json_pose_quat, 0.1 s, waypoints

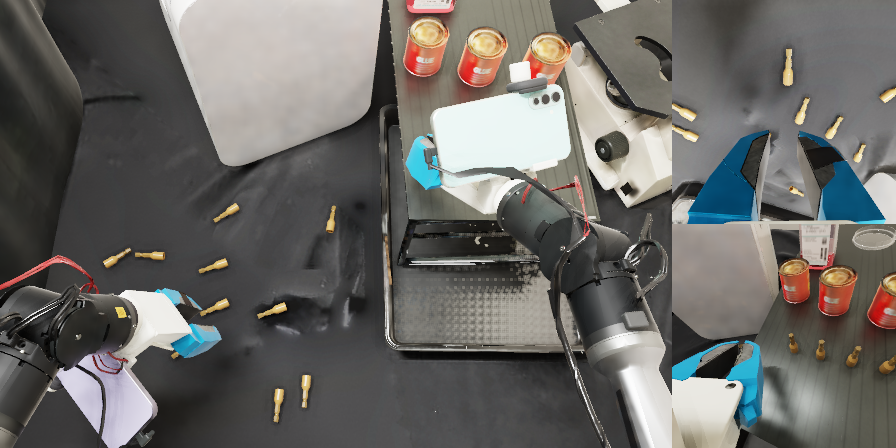R 445 -142 220, 74 32 -59, 27 -95 -17, 5. L 243 149 95, 26 -19 -95, 77 64 8, 25. Camera 47 -20 886, 40 -1 -92, 1 -100 2
{"right": {"position": [0.445, -0.142, 0.220], "rotation": [0.138, -0.889, -0.083, -0.429], "gripper": 0.005}, "left": {"position": [0.243, 0.149, 0.095], "rotation": [0.160, 0.424, 0.891, -0.033], "gripper": 0.025}}

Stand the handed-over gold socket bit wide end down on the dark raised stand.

{"right": {"position": [0.473, -0.152, 0.225], "rotation": [0.081, -0.881, -0.080, -0.459], "gripper": 0.000}, "left": {"position": [0.233, 0.170, 0.068], "rotation": [0.109, 0.432, 0.895, -0.017], "gripper": 0.026}}
